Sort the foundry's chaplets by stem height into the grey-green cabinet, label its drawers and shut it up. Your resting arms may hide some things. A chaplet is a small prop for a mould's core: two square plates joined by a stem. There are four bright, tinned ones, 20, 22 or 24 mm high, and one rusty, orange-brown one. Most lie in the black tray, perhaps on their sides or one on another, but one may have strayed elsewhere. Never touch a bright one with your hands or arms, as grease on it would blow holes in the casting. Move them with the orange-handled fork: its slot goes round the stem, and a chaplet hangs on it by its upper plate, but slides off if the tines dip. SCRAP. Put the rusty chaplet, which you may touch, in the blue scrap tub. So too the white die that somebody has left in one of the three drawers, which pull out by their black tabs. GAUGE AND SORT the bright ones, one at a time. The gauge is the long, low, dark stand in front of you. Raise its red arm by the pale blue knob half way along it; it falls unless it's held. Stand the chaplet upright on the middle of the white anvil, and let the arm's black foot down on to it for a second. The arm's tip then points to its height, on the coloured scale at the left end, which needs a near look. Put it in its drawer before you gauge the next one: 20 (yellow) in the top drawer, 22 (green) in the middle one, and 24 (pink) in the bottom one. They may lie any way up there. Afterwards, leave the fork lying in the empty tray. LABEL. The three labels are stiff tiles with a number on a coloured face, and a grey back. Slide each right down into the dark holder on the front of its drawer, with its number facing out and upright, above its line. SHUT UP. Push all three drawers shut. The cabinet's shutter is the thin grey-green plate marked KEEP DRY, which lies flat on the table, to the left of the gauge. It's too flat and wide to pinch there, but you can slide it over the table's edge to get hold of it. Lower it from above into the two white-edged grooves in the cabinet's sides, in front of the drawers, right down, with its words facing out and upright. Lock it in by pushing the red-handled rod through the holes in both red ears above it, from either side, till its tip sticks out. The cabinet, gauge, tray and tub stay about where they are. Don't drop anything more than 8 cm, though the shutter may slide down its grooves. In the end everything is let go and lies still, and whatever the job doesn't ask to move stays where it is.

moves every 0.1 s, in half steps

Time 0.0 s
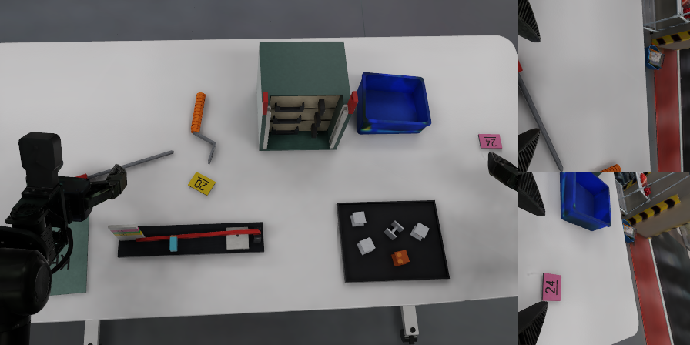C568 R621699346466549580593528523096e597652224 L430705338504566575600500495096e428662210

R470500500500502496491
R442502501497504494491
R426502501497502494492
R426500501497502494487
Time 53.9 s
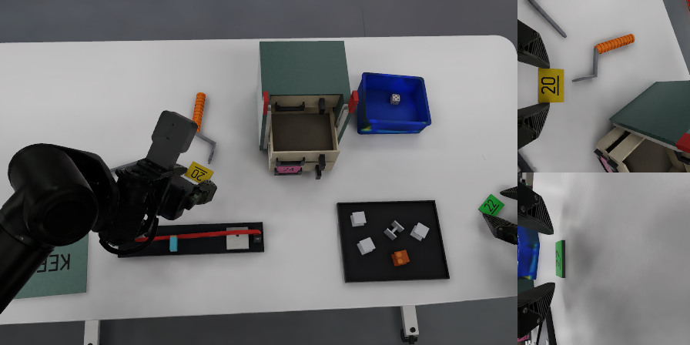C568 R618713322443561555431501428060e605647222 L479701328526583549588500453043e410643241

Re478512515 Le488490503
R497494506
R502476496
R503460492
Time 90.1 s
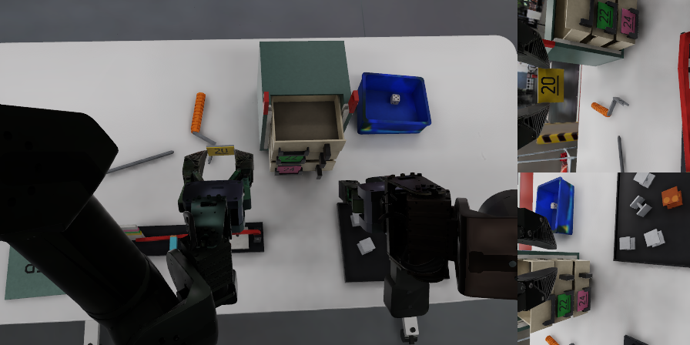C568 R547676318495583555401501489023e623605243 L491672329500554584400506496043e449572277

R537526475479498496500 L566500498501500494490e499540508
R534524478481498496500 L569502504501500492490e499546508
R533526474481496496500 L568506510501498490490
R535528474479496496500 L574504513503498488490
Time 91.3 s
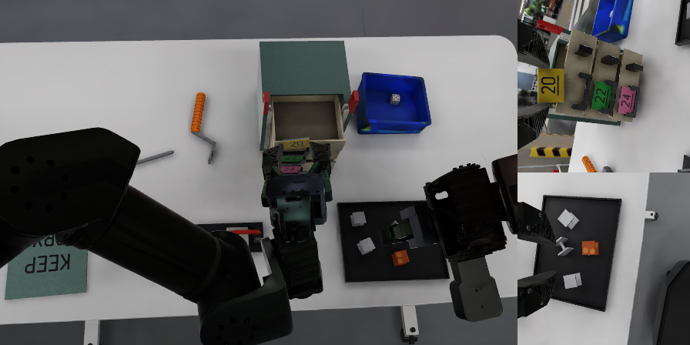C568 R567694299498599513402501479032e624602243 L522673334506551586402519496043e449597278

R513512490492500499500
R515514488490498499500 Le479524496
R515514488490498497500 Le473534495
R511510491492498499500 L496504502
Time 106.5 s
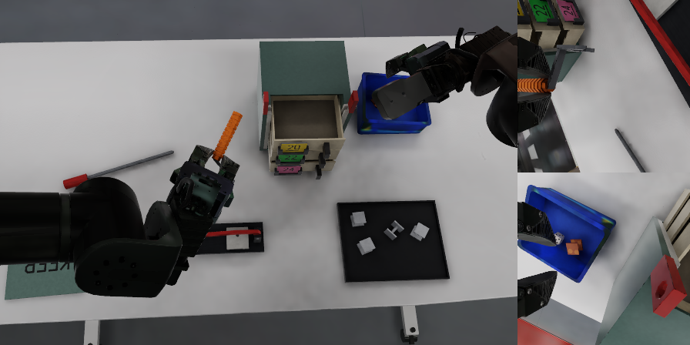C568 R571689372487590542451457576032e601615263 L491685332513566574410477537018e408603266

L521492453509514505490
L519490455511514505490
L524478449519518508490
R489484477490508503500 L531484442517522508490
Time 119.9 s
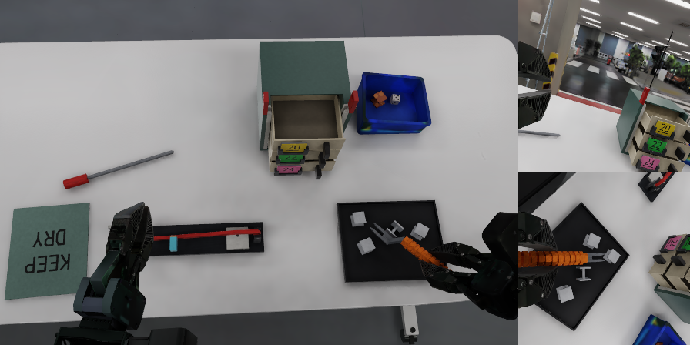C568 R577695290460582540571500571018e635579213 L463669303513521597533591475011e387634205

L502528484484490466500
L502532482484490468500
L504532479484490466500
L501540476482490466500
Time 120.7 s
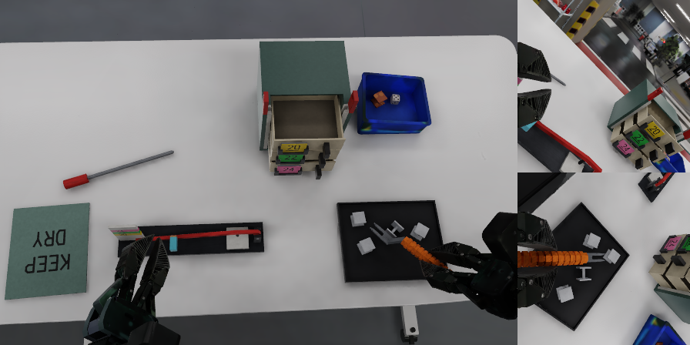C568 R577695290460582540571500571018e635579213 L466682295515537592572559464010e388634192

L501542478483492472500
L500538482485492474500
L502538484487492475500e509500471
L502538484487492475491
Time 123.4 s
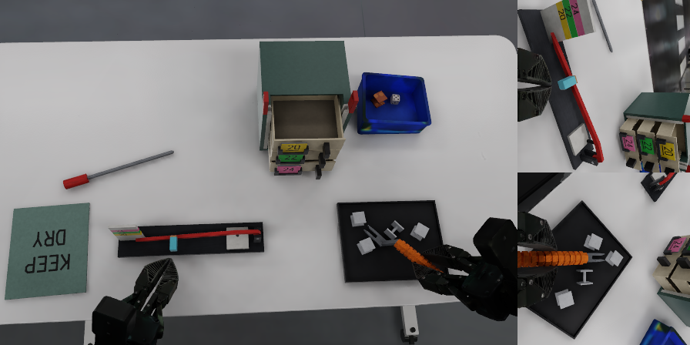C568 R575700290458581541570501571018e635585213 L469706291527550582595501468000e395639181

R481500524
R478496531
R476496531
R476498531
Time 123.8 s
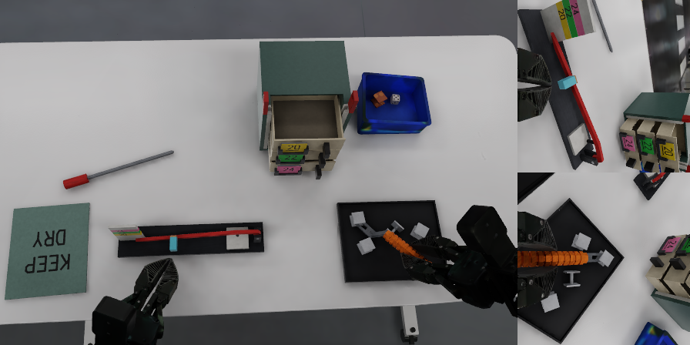C568 R571700295458581540570501571018e635591215 L469706291527550582595501468000e395639181

R476496531
R490482517507502505490
R503466506513502510490
R515458490509500507490
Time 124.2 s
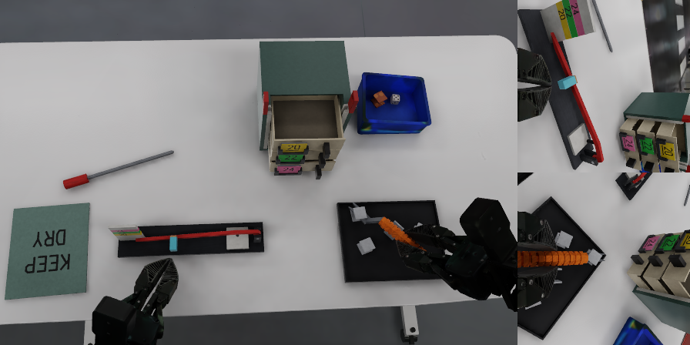C568 R569695298455577546571500571018e635589214 L469706291527550582595501468000e395639181

R514452482502500504490
R507468491
R504490498
hold
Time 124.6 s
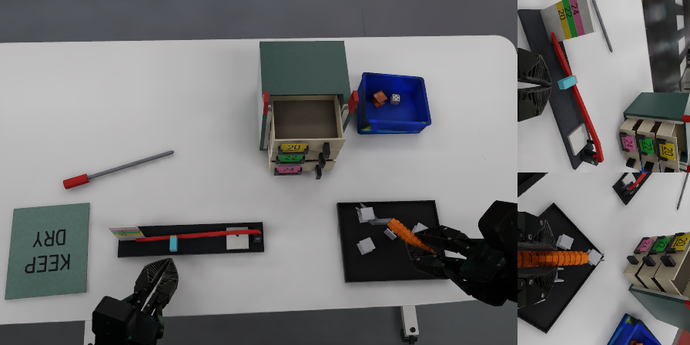C568 R570690296454576546571500571018e635582213 L469706291527550582595501468000e395639181

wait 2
R474498485500504500490 L503508510
R450496468500506500490 L506516517
R434496456498506500490 L506522519498502500500
R436498455498506500490 L506516519
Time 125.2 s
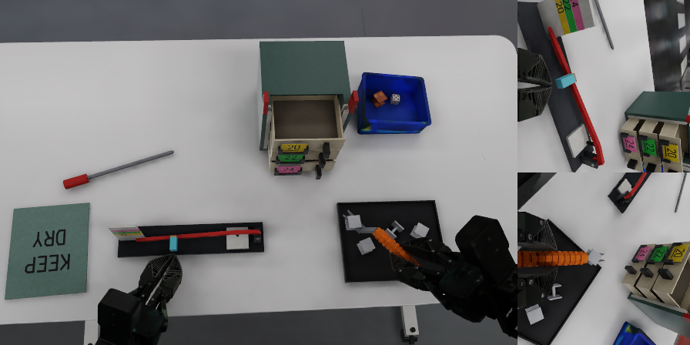C568 R561689291457576549574499567018e635583213 L470709294528550582594500467000e397642183

R432498456498506502490 L504512520
R436498455498506500490 L506510517
R434498456498506500490 L503502510
R432496456498506502490 L500490504
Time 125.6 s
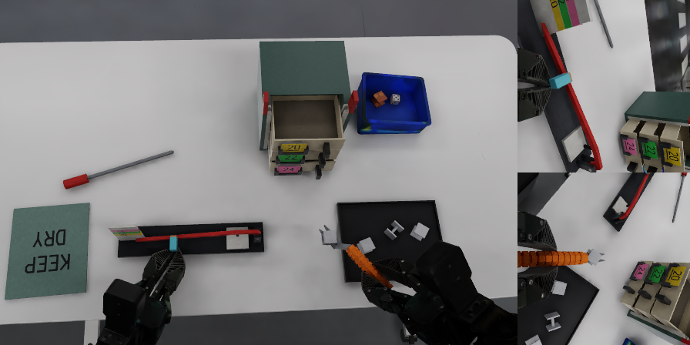C568 R549689283460577551578499563018e635589214 L471710296528551581594500467000e398644184

R434498454498506502490 L500486500
R434500456498506500490 L500468502
R430500458496506500490 L502452502
R438498467 L504450503
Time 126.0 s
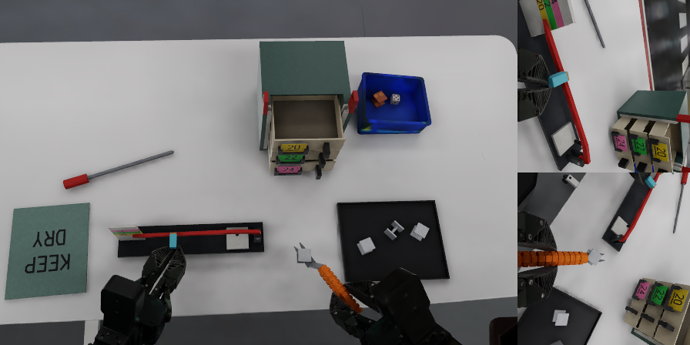C568 R537689275463578551581499559018e633603215 L472703296528551581594500467000e397642185

R435500478500504502490 L506452503
R433506482500508502490 L510452501
R427506481498506504490 L512452503
R456504489e470568500 L506470503
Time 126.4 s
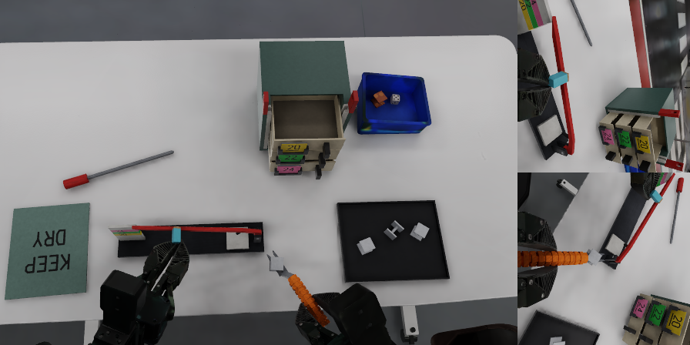C568 R526689271466577553583499555018e628620217 L474695296528551581594500467000e395641186

R468508504498502500490e470556502 L500488504
R473514513500506500490 L496498502e503502496
R469512514 L496500502
R477512509
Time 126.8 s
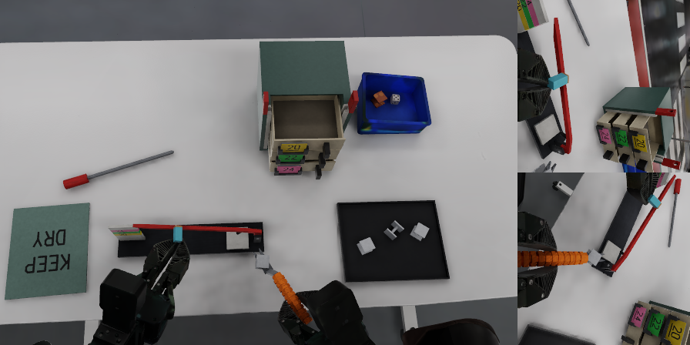C568 R520691272466577554585500553018e622630218 L475693296529551581594500467000e396642186

R481510508500502498490
R485508508
R485506506
R489506505500502500490
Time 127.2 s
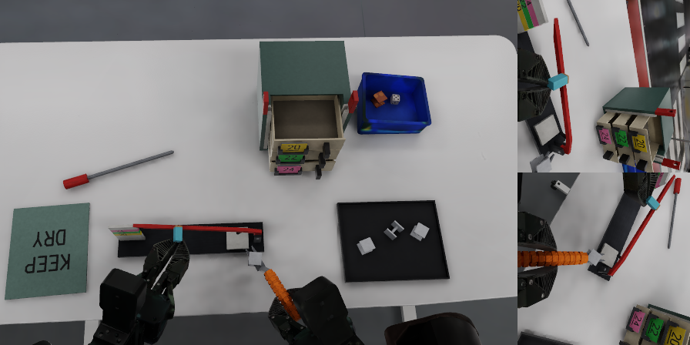C568 R516693274467578554585500553018e618635220 L475693296528551581594500467000e396642186

R489506505
R489506505
R493504505
R498504502
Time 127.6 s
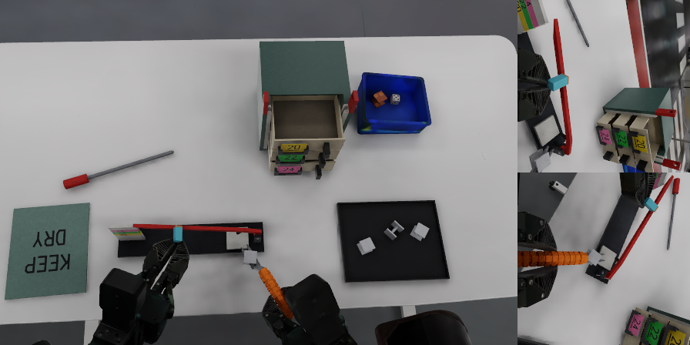C568 R514693275467577554585500552018e616637220 L474693297528551582594500467000e396642186

hold
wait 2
R493504509500502498490
R486504520
R481502526
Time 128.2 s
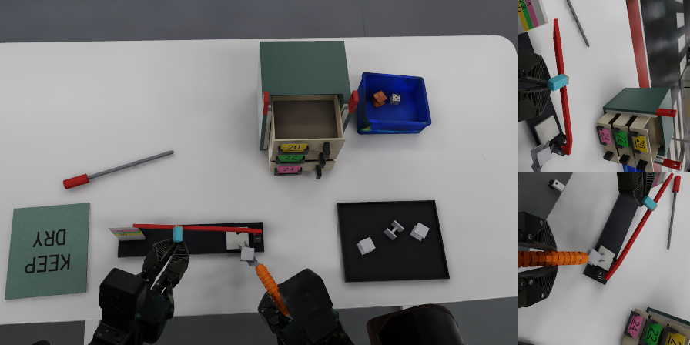C568 R513694276468578554586500552018e614639222 L474693297528551581594500467000e396642186

R483502528500502500490
R488506522
R492510517
R492510517
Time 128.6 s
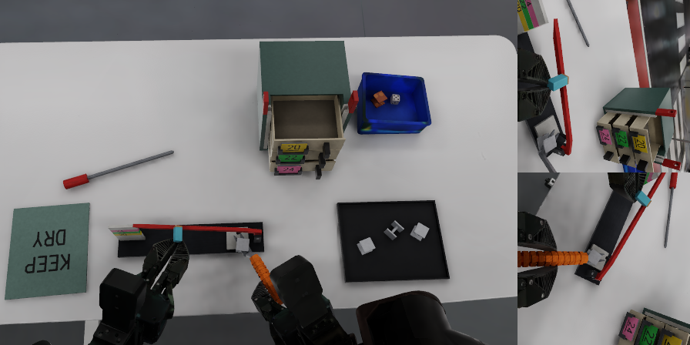C568 R511696281469578554586500551018e610642224 L474693297528551581594500467000e396642186

R490508519
R490504521
R490504521
R493510513
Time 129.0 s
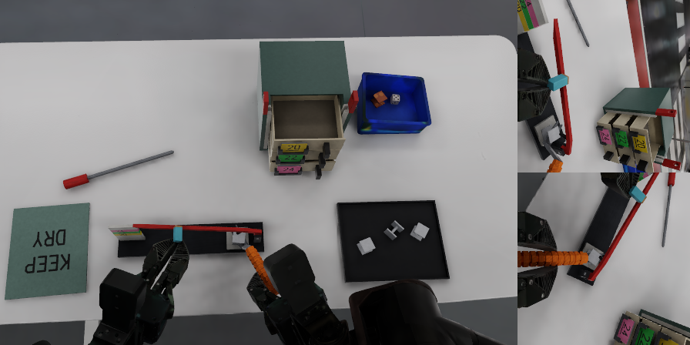C568 R509697284469578554586500551018e608643226 L474693297528551581594500467000e396642186

R498516504
R507512487
R515506474
R516502468
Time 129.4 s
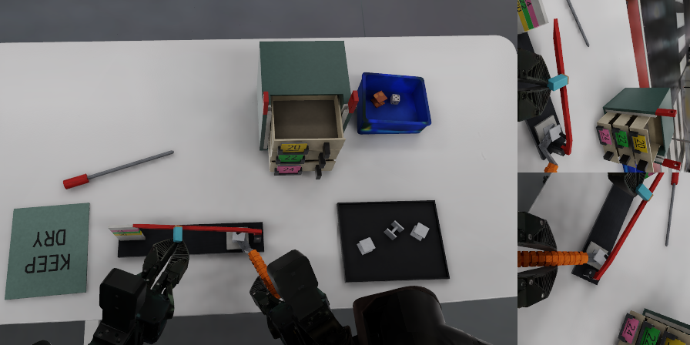C568 R511699282469578554586499551018e610642224 L474693297528551581594500467000e396642185

R516500468
R516500468 L496514500
R516500468 L492526499
R510502479 L489534495
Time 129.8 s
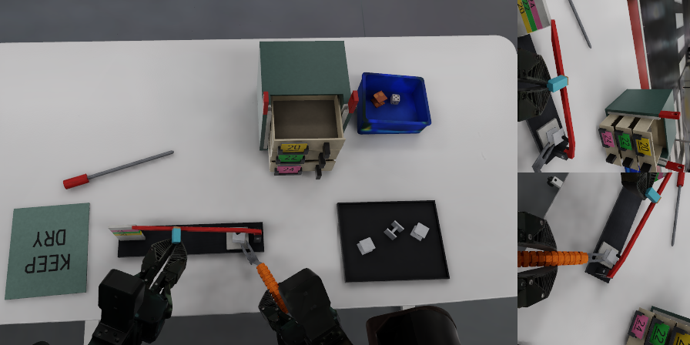C568 R514699277469578554586499551018e613640220 L473696297528550582594501467000e396642185

R503502490 L489536495
L494536497
L496534497
L500520498
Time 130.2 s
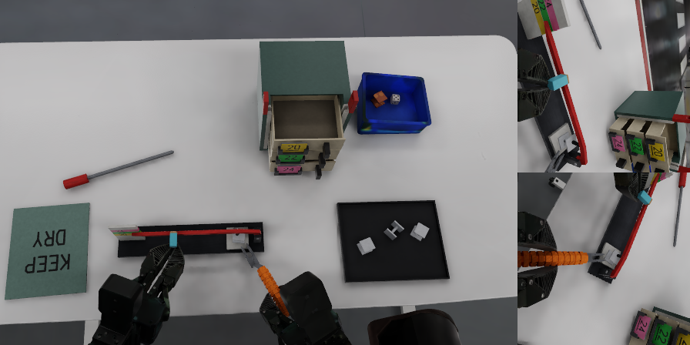C568 R514699276469578554586499551018e614640220 L471703296528551582594501467000e397642184

L500516498
L500516500
L500518498
L500514500
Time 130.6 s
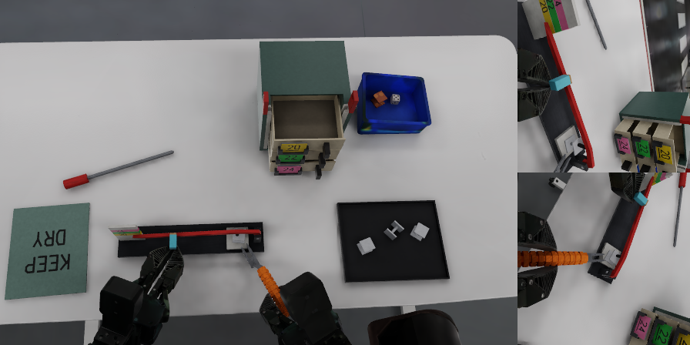C568 R514699276469578554586500551018e614640220 L471706296528551582594501467000e398643184

L502512500
L502512500
L502514500
L502508500
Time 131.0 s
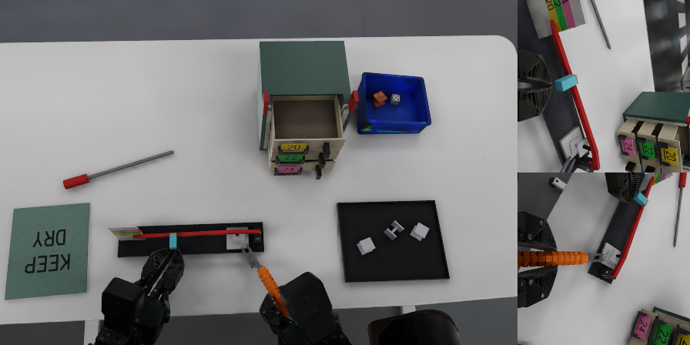C568 R514699276469578554586500551018e614640220 L471709296528551581594501467000e398644184

hold
hold
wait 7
R502498502 L500482500
R504498503 L502462500502498500500
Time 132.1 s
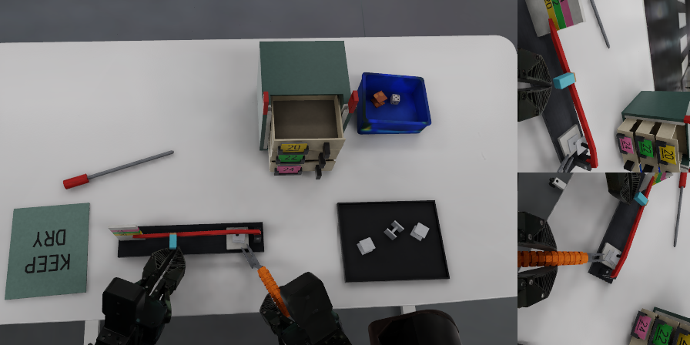C568 R514699276468578554586500551018e614640220 L472706296528550582595500467000e398643184

R496498517 L504450502
R487498528 L508448499
R482498536 L512446503
R482498536 L514446502
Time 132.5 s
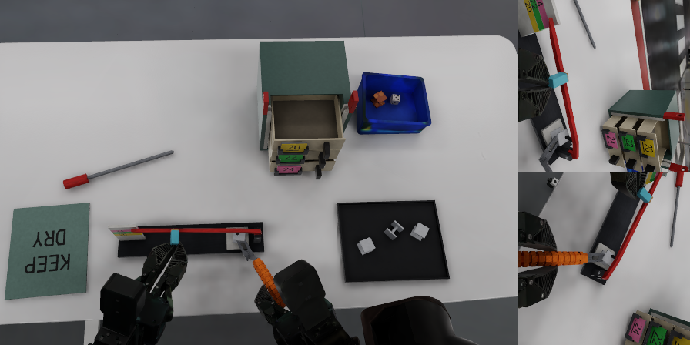C568 R511699280468578554586500551018e611641223 L474696296527550582595500468000e397642184

R484498536 L508466503
R484498536 L502486504
R491490523
R497482510
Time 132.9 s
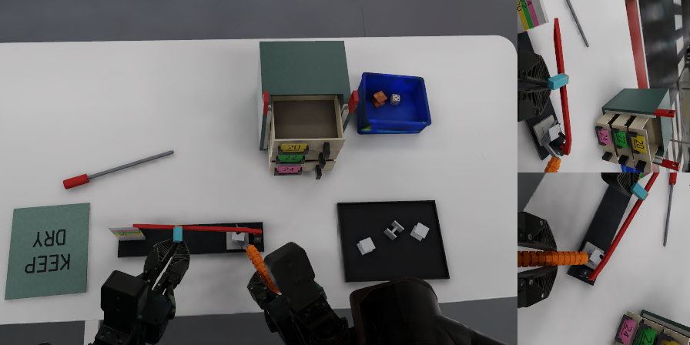C568 R509698285469578554586500551018e608643226 L475693297528550582595500468000e396642185

R506484485
R510488465
R522484447502498502490 L490528499
R529478442505498505490 L480556498
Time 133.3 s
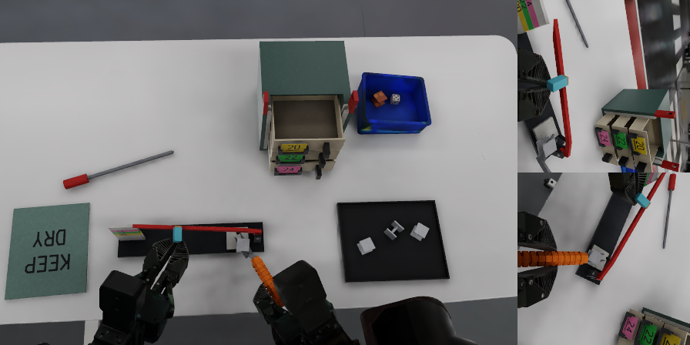C568 R511695279468577555586500551018e612641223 L474694297528549583595500468000e396642185

R522486461 L483552494
R517470470500504500490 L491544495
R515444474500510500490 L496542498
R513432474500510502490e505498487 L494554497
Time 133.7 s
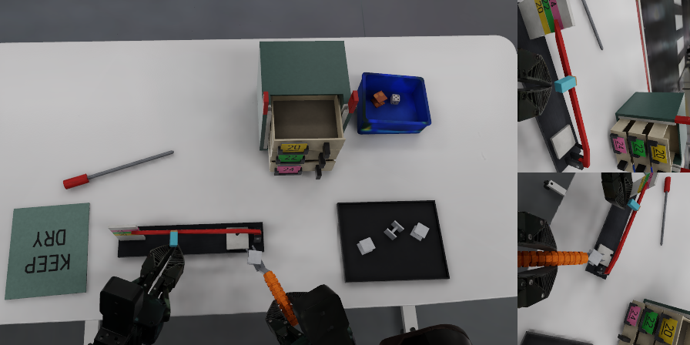C568 R516686271469576557588500547018e617636218 L471705297528550582595501468000e398643184

R507460487e501502490 L498532496
R518462502502504500490 L500520498
R535450510 L502516500
R536444516 L502520498
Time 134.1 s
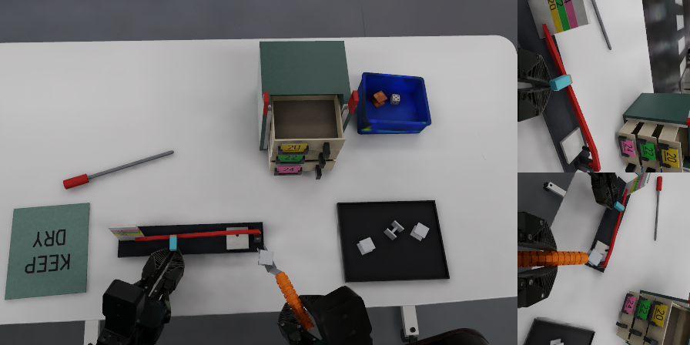C568 R520678270470577557589501545018e621631218 L471710296527550582595501468000e399644183

R542450529 L502512498
R547452537 L502504500
R549456540
R544460547
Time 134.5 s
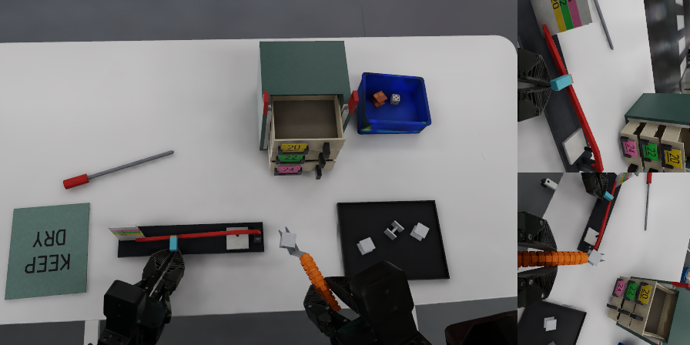C568 R529669276470576557589501546018e629617220 L471711296527550582595501468000e400645183

R541462554
R537464556
R526470565504508498490
R517474575502510500490
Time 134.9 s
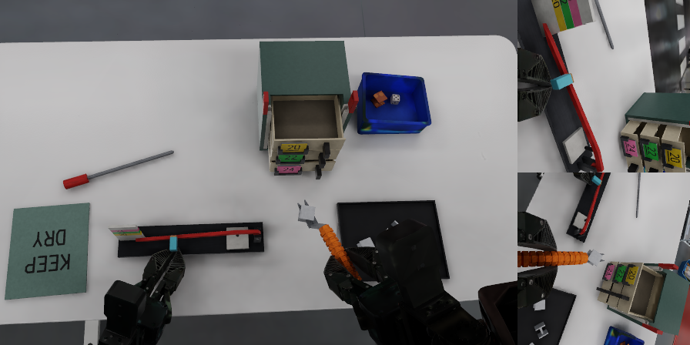C568 R534664284472577558590500544018e631609221 L471711296528550582595501468000e400645183

R506478564502508502490
R497484563504510500490e469554540
R484492568502514500490
R478492569500514502490
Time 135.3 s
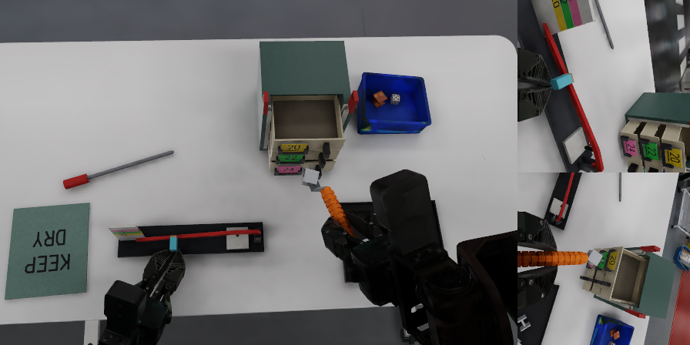C568 R534662299477576561594499535018e624620231 L471711296528550582595501468000e400645183

R476494567500512502490
R476496569500514502490
R476496565500512502490e459514557
R481496545500508500490e477494541
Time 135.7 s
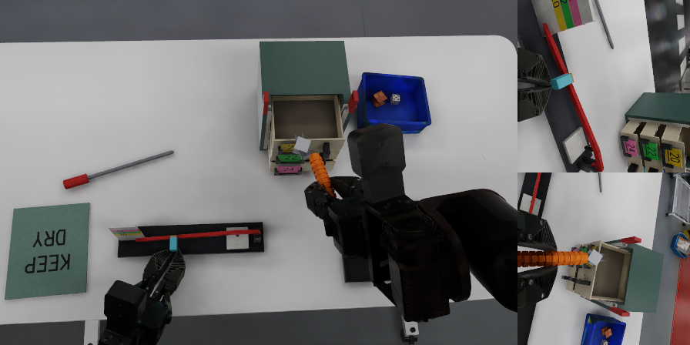C568 R529661311482576562596500527018e615627241 L471711296528550582595501468000e400645183

R488496538502508498490
R488498536500508500490
R488498536500506500490
R491498529500506500490e489486525
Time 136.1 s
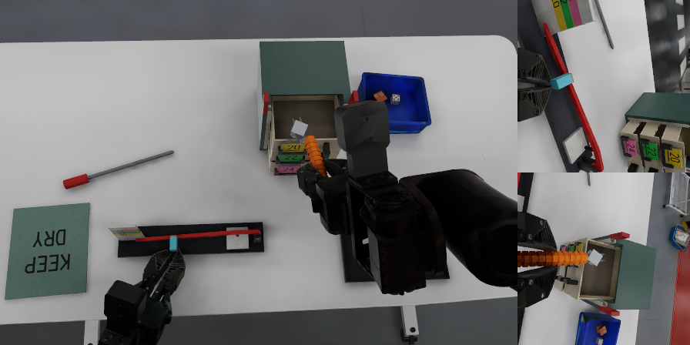C568 R527661318485576563597500522018e611627246 L471711296528550582595501468000e400645183

R493498523e497480523
R496496521502504500490
R496498519
R494498515
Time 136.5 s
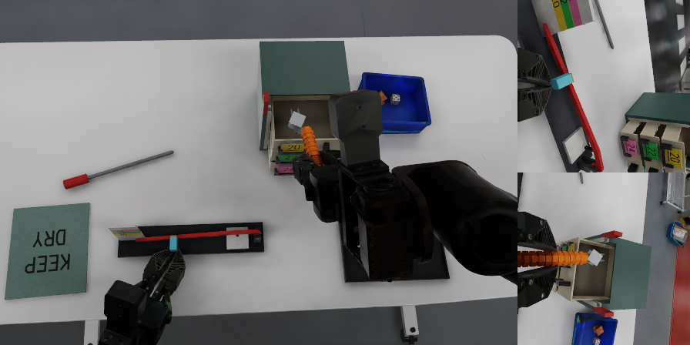C568 R526661321487576564598500520018e610625249 L471711296528550582595501468000e400645183

R496498517500504500490e496482519
R496498517e498478520
R499498510
R500498504
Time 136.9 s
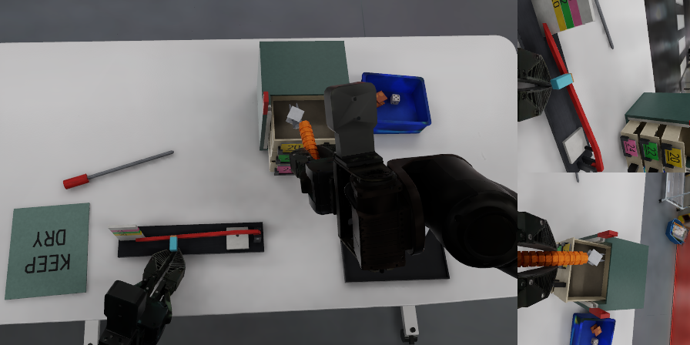C568 R525661323488576564598500519018e609623252 L471711296528550582595501468000e400645183

hold
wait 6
R497518512498500498490
R497536523496502498490
R498558516494500499490
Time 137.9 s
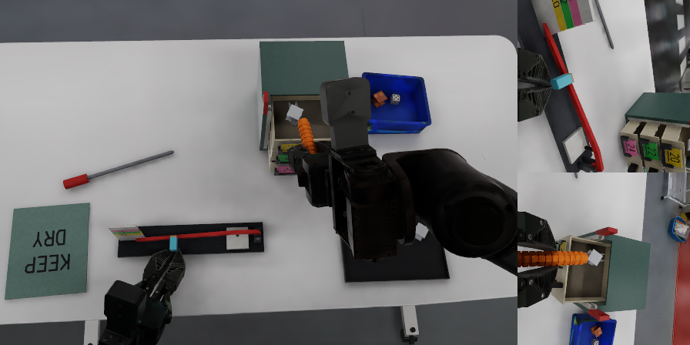C568 R525665327489577563598500518018e608623253 L471711296528550582595501468000e400645183

R499570506
R498550514494500499490
R491520529492500499490e481490526
R491500543e478480535
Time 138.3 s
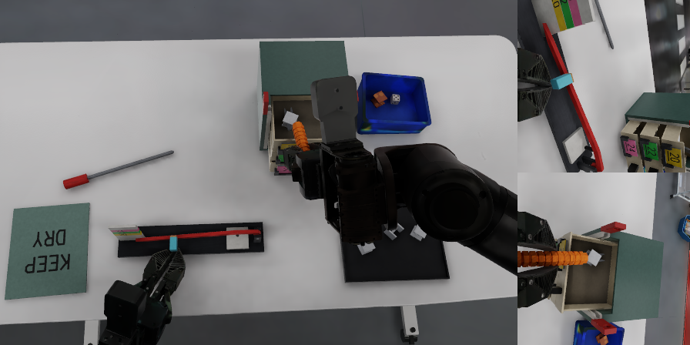C568 R524673331489579560598500518018e605624255 L471711296528550582595501468000e400645183

R493496545498500498490
R495506527496500497490
R495512513496500498490
R502512484
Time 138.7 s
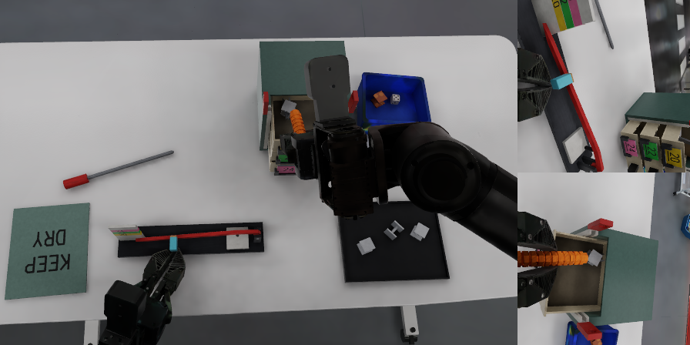C568 R523674336490581558598500517018e602623258 L471711296528550582595501468000e400645183

R505504461
R508502451
R508502451
R504468467
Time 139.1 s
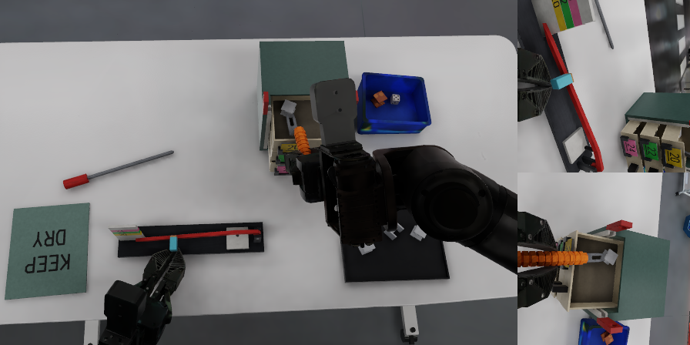C568 R525674327490581557598500517018e606623255 L471711296528550582595501468000e400645183

R500432484e514460514
R501402490e517446520
R508398481
R502438486
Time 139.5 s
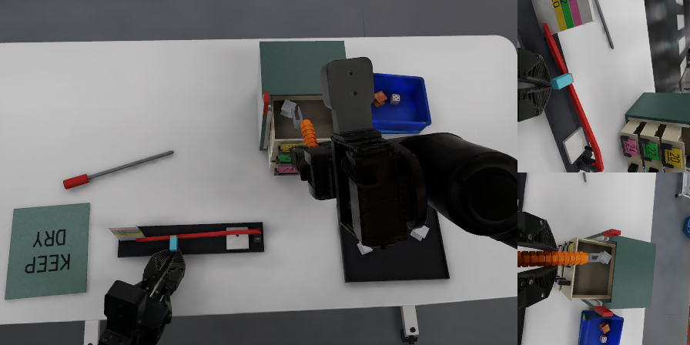C568 R525657323490582557598500518018e609615257 L471711296528550582595501468000e400645183

R500476500
hold
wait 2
R522510479500494500490 L496486482
R539520459500488500490 L492470463
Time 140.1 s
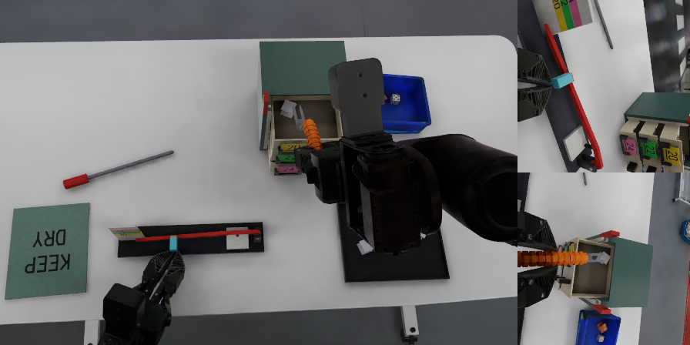C568 R526656322488581557598500520018e610614256 L471710295528550582595501468000e399644183

R553528451500488498490 L487464455
R534518468498494498490e542474461 L490478469
R536518467498494500490e541470457 L520480483496502500500
R541520459500488500490 L547476492
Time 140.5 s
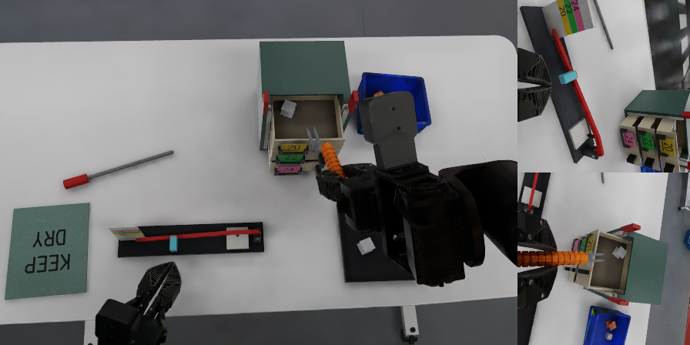C568 R535661313483581556596501527018e621609245 L472704289527551581595501468000e396639180

R554528449500488498490 L564466496496502500500
R536520465500492498490 L544478497
R538520465500492498490 L546474513498502498500
R541524457500488500490 L553478522
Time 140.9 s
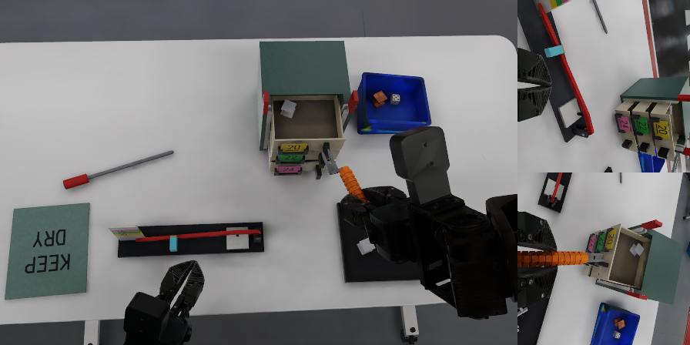C568 R543665306479581555594501535018e629603233 L482700289528554579594501467000e401645183

R554530449500488498490 L566468530498502500500
R536522465498494498490 L545478519
R536524467498492498490 L540476527500502498500
R540532461500486500490 L542484533496502500500
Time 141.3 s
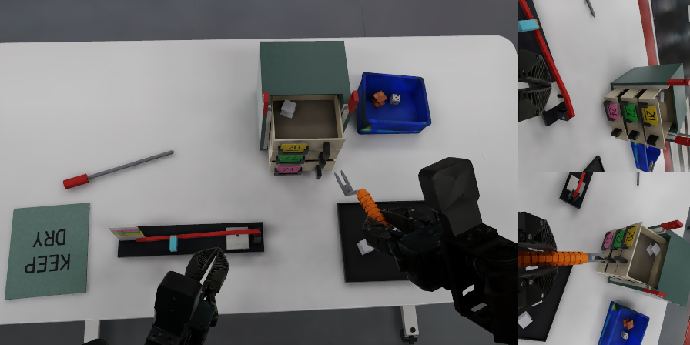C568 R551669299475580554591500542018e634594221 L491696294528556578594500465000e409653189

R555540453498488498490 L551478542
R534528464496492498490 L534482530e546528527
R534530468498492498490 L534484530498500500500e550526532
R540536465500486500490 L541484539496500502500
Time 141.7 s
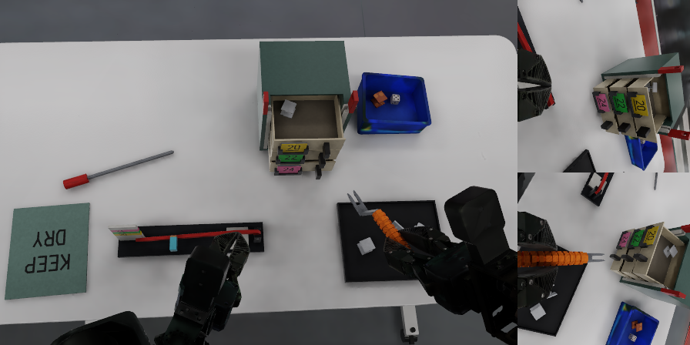C568 R557674293471580552587500548018e635586212 L498694299528558577594500465000e418659195

R553548455496484498490 L551474554498502500500
R536532467496490498490 L534484534
R537534471498492498490 L532484534498500500500
R541542469500486500490 L543486539496500502500
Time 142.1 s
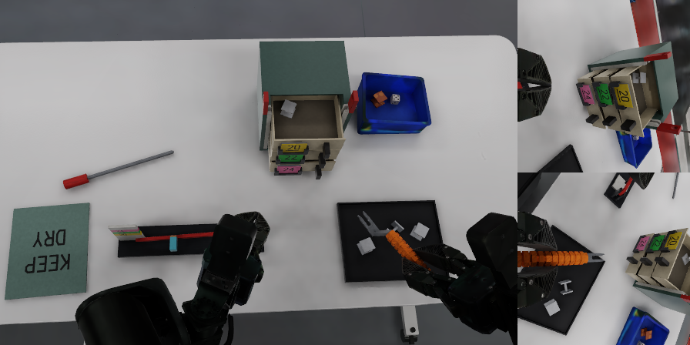C568 R566681287465580549581499559018e635579205 L508690308528560575593500464000e430663206

R554554459496484498490 L554476550496502500500
R539538471496490498490 L534484532
R539536473498492498490 L530482535e525494553
R543542469498486500490 L539486542498500502500e532490567
